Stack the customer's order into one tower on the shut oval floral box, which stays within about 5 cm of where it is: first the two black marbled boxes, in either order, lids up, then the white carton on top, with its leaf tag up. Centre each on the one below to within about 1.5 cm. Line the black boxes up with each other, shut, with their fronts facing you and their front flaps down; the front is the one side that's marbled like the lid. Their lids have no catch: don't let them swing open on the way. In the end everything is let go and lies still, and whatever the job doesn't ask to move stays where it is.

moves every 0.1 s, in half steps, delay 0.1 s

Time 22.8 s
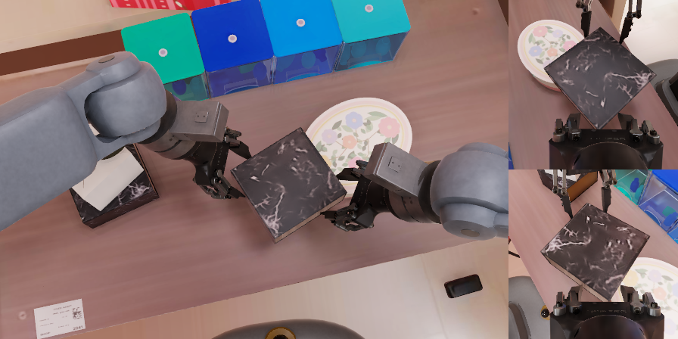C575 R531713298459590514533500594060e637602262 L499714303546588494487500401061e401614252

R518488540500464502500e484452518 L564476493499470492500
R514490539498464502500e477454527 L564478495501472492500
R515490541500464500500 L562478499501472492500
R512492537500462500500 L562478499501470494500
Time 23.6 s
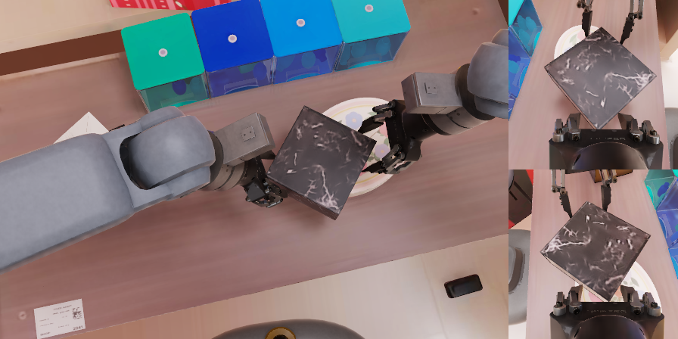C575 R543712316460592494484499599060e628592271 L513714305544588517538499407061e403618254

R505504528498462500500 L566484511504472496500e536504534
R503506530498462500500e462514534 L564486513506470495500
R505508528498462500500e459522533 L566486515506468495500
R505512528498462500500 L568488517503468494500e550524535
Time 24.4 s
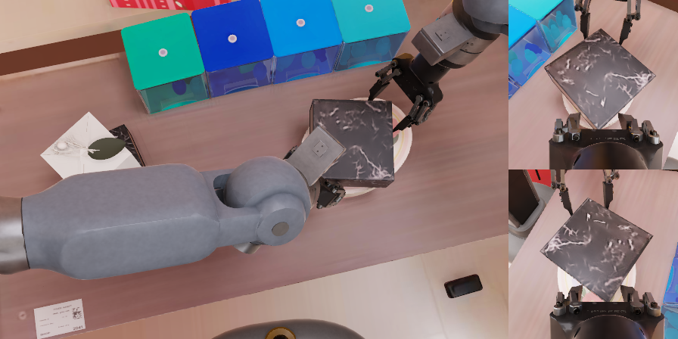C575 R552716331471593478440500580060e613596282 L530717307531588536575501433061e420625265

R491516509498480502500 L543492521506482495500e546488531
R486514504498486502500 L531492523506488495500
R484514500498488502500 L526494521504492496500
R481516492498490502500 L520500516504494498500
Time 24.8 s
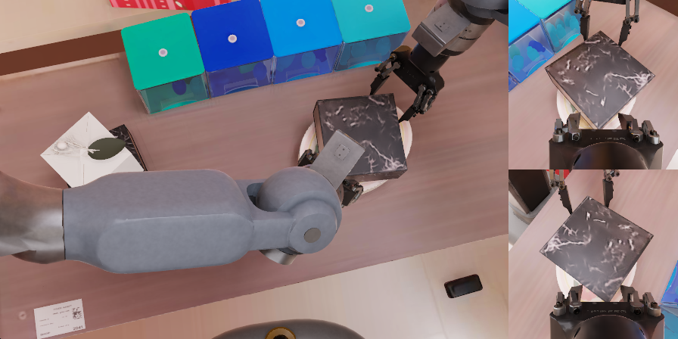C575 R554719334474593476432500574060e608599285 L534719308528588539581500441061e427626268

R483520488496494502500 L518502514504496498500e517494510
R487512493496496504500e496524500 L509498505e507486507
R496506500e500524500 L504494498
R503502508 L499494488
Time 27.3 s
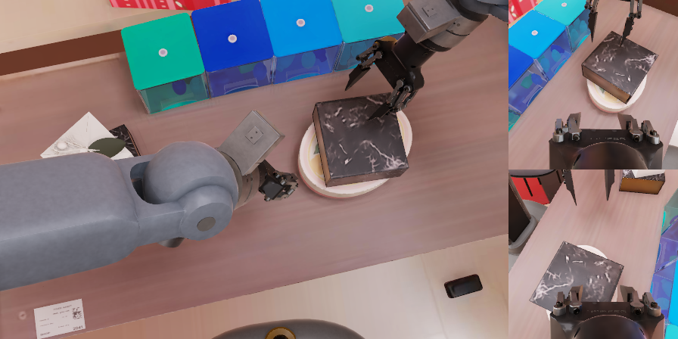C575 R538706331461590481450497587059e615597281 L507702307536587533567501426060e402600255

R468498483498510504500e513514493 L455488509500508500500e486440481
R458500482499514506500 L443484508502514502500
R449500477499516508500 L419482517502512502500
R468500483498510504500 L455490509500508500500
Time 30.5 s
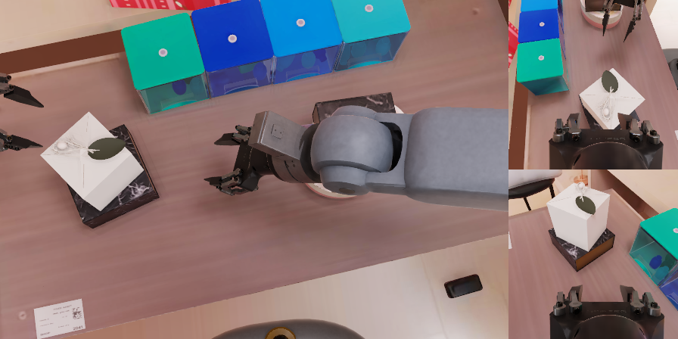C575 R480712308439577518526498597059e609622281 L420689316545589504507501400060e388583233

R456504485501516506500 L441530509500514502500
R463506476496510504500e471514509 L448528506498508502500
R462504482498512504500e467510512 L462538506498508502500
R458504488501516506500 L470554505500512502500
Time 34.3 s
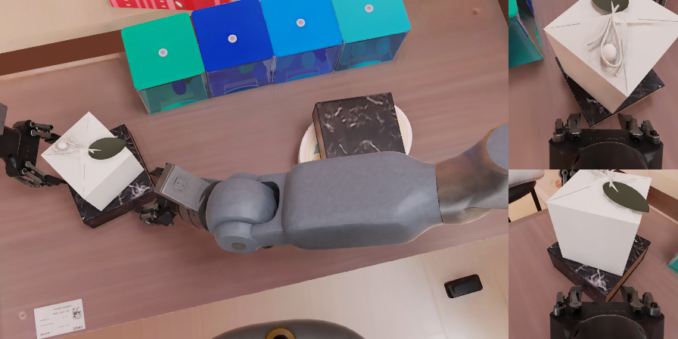C575 R450733304441576527541499591060e578640284 L419734313542591498495500400060e395606246

R482478498 L534490496499504494500
R480464498 L534478498499504494500
R480452498499500506500 L532468499499504494500
R476440499501500508500 L530460501501504494500
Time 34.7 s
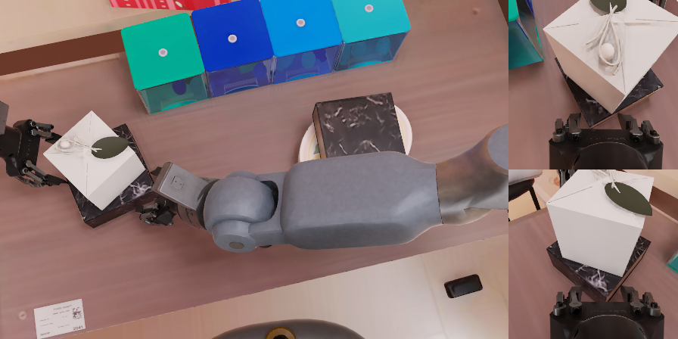C575 R451732304442577527541499591060e578640284 L420731313542591498495500400060e394604245

R474436499501498508500 L528458501501504494500
R474450497501498506500 L530474499499504494500
R475466497501498506500 L530488499e498504496
R475476493501498508500 L530496495e498508496
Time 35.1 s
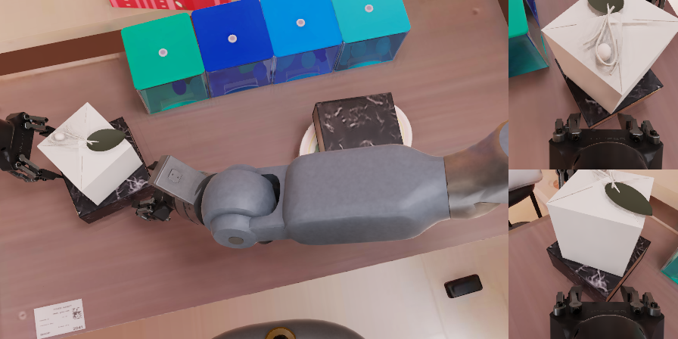C575 R450727304442577527542499591060e579638285 L420726313542591498494501400060e393602243

R475476495501498508500 L530496497
R477476494501498508500 L530498497
R477476494501498506500 L530498497
R477476494501498506500 L530498497
R475476495501498506500 L530496497
R475476495501498506500 L530496497
R475476495501498506500 L530496497
R475476495501498508500 L530496499
R475476497501498508500 L530496499
R475476497501498508500 L530496497
R483470496501498506500 L536490500500504496500
R492464497 L542484501499504494500
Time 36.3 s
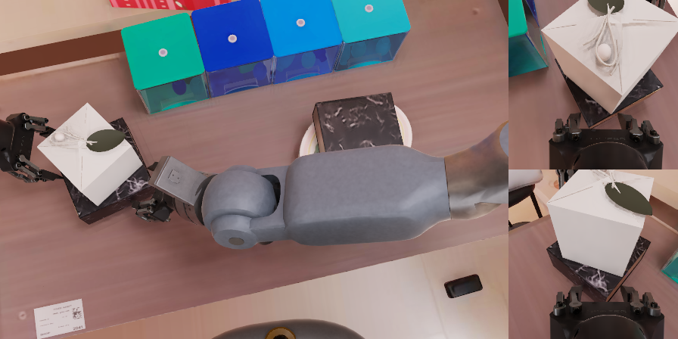C575 R451726304442576527542500591060e580637285 L420726313541591498495500400060e392602243

R510456499500502504500 L561476503499506492500
R522454502 L573472504499508492500
R537452504500504504500 L589470506499508494500
R545452505500504502500 L597468507499510494500
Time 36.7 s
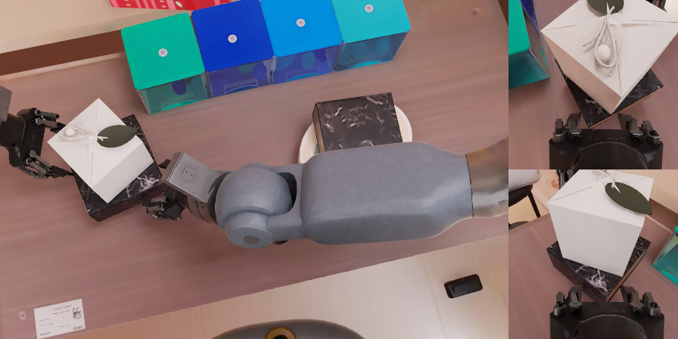C575 R458722305443577528544500590060e586634285 L428722314542591497493500400060e393601244

R530460503e533460508 L581474503499508492500
R531458505500502504500e533456508 L581474503499508492500e505506506
R539456504500504504500 L589474500499508492500e505508508
R545460505500504502500 L595472502499510492500
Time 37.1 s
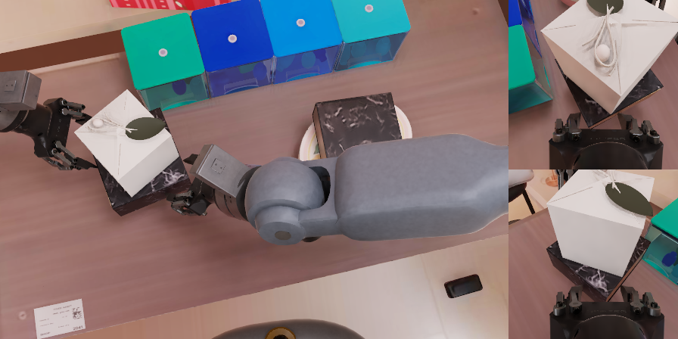C575 R470718306445578529547500588060e596628285 L440717317544590496490501401061e394599246

R543460503500502502500 L592474498497510492500
R547458507500504502500 L597472501499510492500
R545460505e544456493 L595472500499510492500
R545460507500504502500e542452493 L594474498497510492500
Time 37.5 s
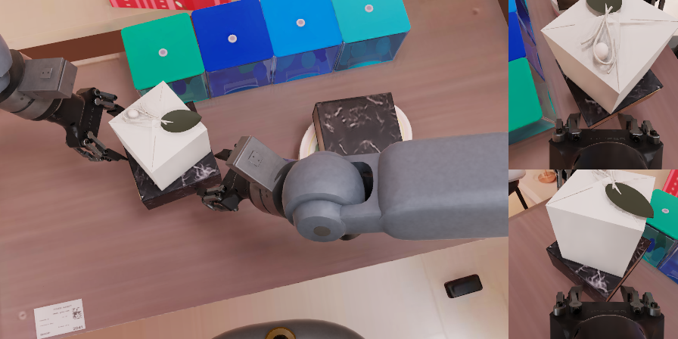C575 R482714306448580530550500587060e607623282 L453713318545589494486501401061e397599249

R549460509500504502500 L597472499497510492500e519510522
R545462507500504502500 L594474498497510494500e516514520
R547464505500504502500 L594476496499510492500
R549464505500504502500 L596478494497510492500
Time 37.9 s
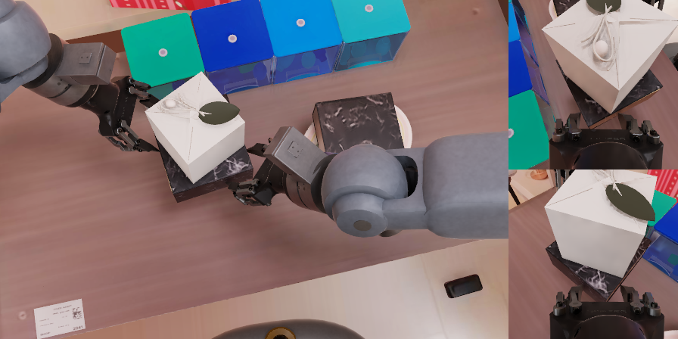C575 R495710307451581531553500585060e616615279 L466709321546589493482501402061e400600253

R545464507500504502500e540456482 L592478494497510492500
R545466507500504502500e538454480 L592476496497510494500
R547464511502504502500 L594476496497510494500
R547466509 L594476496497510492500e531516527
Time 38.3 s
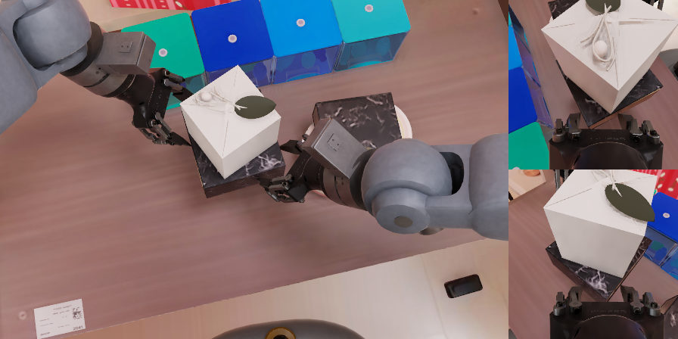C575 R508706308454583531557501582060e625609273 L480706322546588490478501402061e405600258

R547466511502504502500 L592476496497510492500e531520527
R549466511500504500500 L594480496497510492500
R545468509500504502500e535464466 L590482494497510494500
R545470511502504502500e534464464 L590482494495510492500
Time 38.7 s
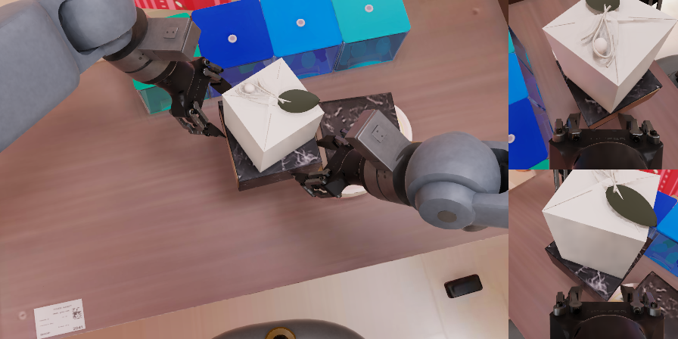C575 R521703309457585531560501580060e634604265 L494703324547587489474501403061e412602264

R549470511502504502500 L594482494495510492500
R548472513502504502500 L590482494497510492500
R547474511502504502500 L590484494497510494500e543524525
R550476513502504502500 L592488494495508494500e549528527
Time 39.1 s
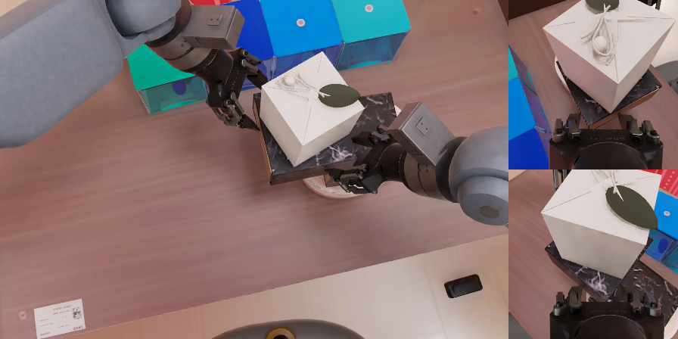C575 R534701310459586532563500578060e641599256 L507700326548587486470501404061e420603269

R549480511500504500500 L592490492495508492500
R547482511500504502500e522480461 L590494494495510492500
R550486515502504502500e522480459 L592496496495510492500
R536488514 L578496493497508494500
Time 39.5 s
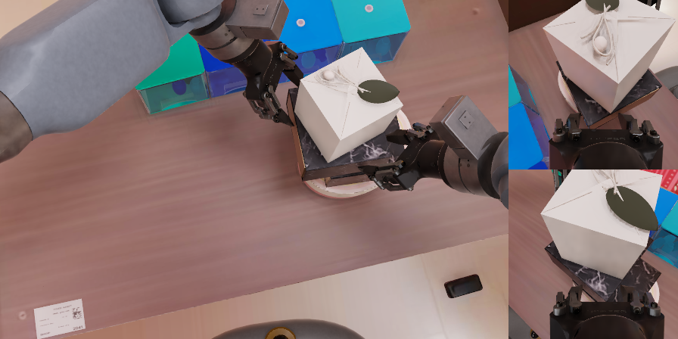C575 R547701311463587532566501575060e646597247 L521701328549586483466501406061e429607274

R525496511502502502500 L565502491497506494500
R527504511502502502500 L567512491497506494500e543534511
R519512510 L559518488495506494500e539538508
R503512508 L543518485495504494500
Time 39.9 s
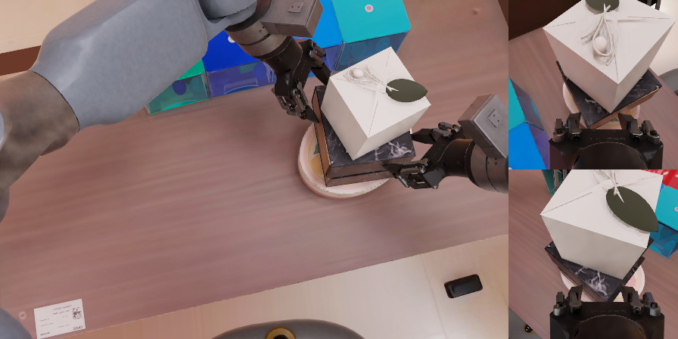C575 R555704311465588532567500574060e649596243 L529704329549585482464501407061e436611276

R491508507 L527514485497504494500
R490506505e494490515 L524514483497504494500
R496502498e496486504 L513508489498504496500
R503500494 L504506496
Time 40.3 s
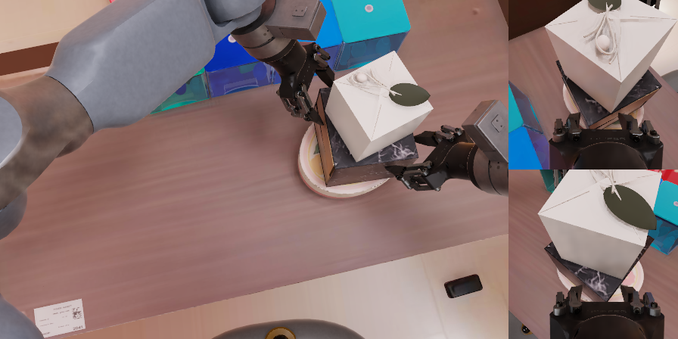C575 R556706312463587533567500574061e649596242 L530706330550585482464501407062e438614277

R511498489 L496504502
R514500484 L485502508
R520486480 L472486517
R523470475 L466470524
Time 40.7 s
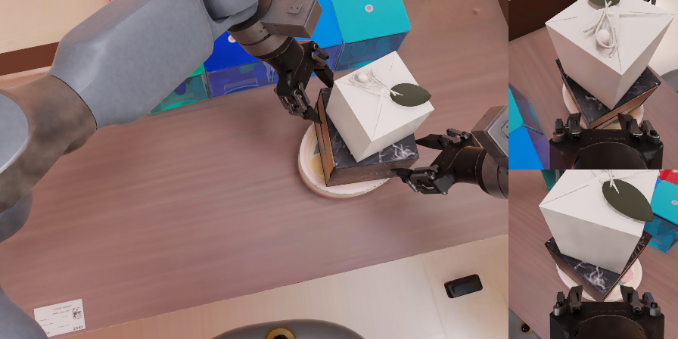C575 R559705309463587533567500575059e651595236 L528705330550584480462500408060e439613277

R527446475 L463444530
R527430473 L465428530
R526420477 L465424532e486472500
R516432480505500506500 L465426530e490474499
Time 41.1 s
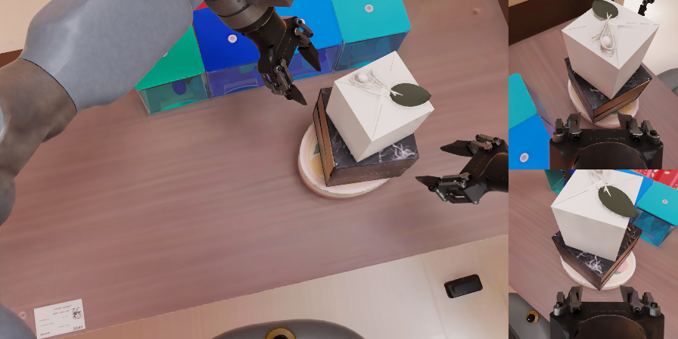C575 R566693304463587533567500574059e655597222 L521693336550584480462500407060e437609277

R513452487505500506500 L478458519
R507478489498500498500 L491484509
R501496492495500494500e500484502
R495504490494500497500
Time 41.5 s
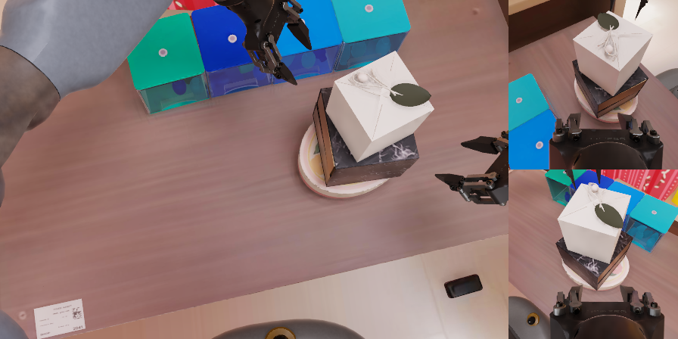C575 R568687304462585536567499574059e656598213 L518687339551584481463501407060e436606277

R495504490494498497500
R498502496
hold
hold
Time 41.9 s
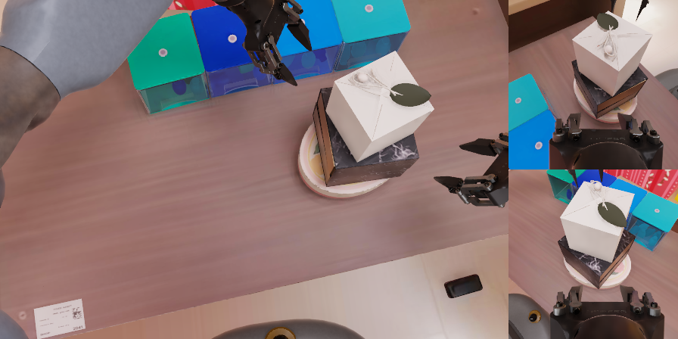C575 R568687302462586534566500575059e656596214 L518687338551584480463501407060e436606277

hold
hold
hold
hold
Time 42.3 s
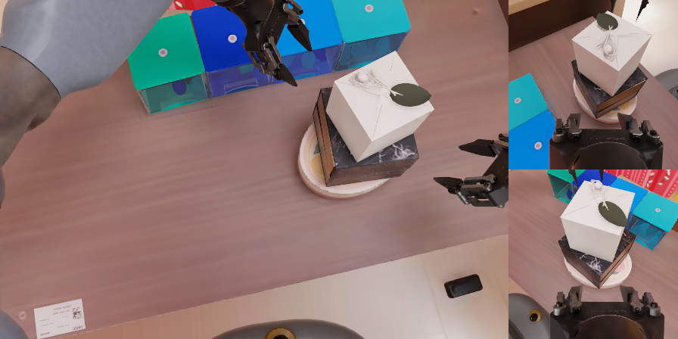C575 R568687302462586534566500575059e656596214 L518687338551584480463501407060e436606277

hold
hold
hold
hold
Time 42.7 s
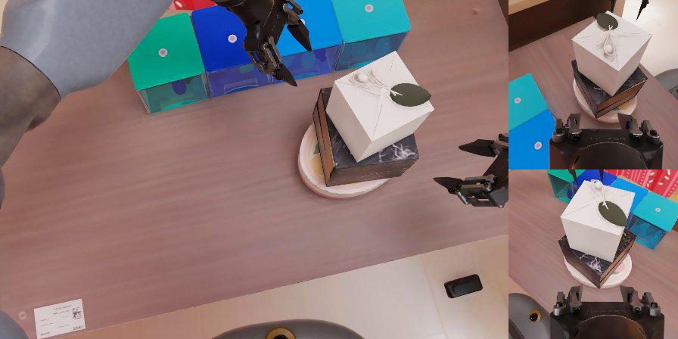C575 R568687302462586534566500575059e656596214 L518687338551584480463501407060e436606277

hold
hold
hold
hold
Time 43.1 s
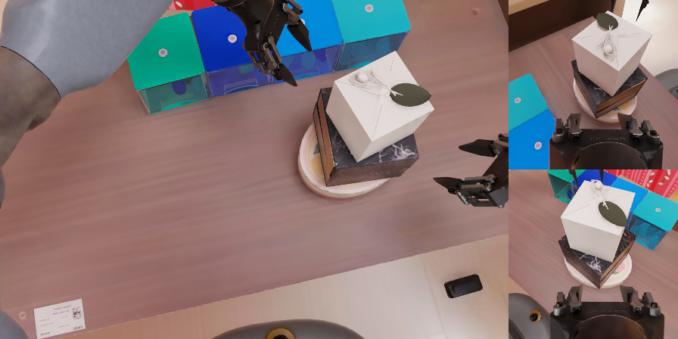C575 R568687302462586534566500575059e656596214 L518687338551584480463501407060e436606277

hold
hold
hold
hold
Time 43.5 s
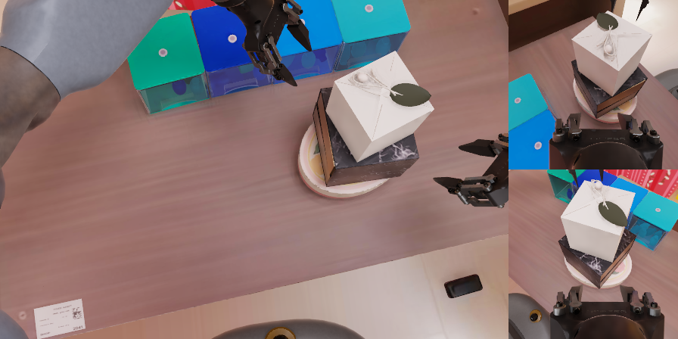C575 R568687302462586534566500575059e656596214 L518687338551584480463501407060e436606277

hold
hold
hold
hold
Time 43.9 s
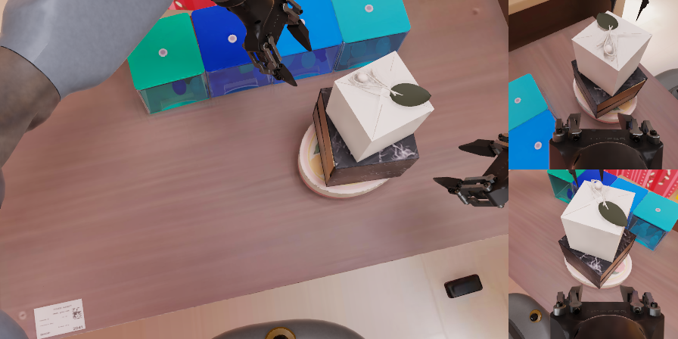C575 R568687302462586534566500575059e656596214 L518687338551584480463501407060e436606277

done
